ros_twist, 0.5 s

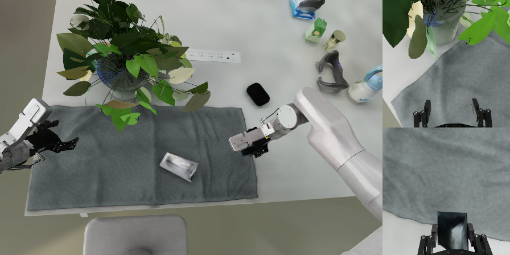R 392 -369 74, -3 11 -99, 94 33 1, 50. L 425 207 110, 57 -48 -67, -67 -74 -3, 70. Camera 147 -1 860, 36 -20 -91, -7 -98 19

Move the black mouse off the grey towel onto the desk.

right_twist: {linear: {x: -0.056, y: -0.131, z: -0.004}, angular: {x: 0.01, y: 0.00, z: -0.72}}
right_gripper: {position: 0.008}
left_twist: {linear: {x: -0.034, y: -0.140, z: -0.010}, angular: {x: 0.13, y: 0.04, z: -0.52}}
left_gripper: {position: 0.070}
